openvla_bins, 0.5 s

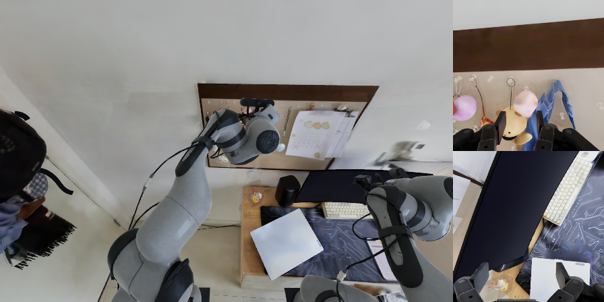R 582 189 787, 0 25 97, 42 88 -23, 89. L 100 -164 813, -4 -40 91, 100 4 6, 44. Camera 1153, -2 -70 -71

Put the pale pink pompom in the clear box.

128 128 128 128 128 128 255 128 128 128 128 128 128 127
